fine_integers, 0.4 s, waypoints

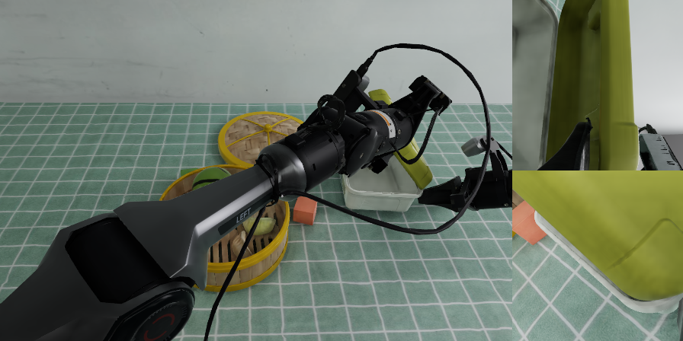R 458 -280 43, 41 72 -57, 63 -67 -39, 0. L 470 -219 188, 63 -69 -35, -1 -46 89, 93. Camera 14 27 513, 74 -2 -68, -2 -100 1
45756,-28021,4268,-22317,-6328,-8708,0,47022,-21941,18832,19531,4139,6974,9320

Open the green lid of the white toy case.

45752,-28216,4347,-22220,-6415,-8716,0,45694,-25918,21084,18133,4221,6393,9176
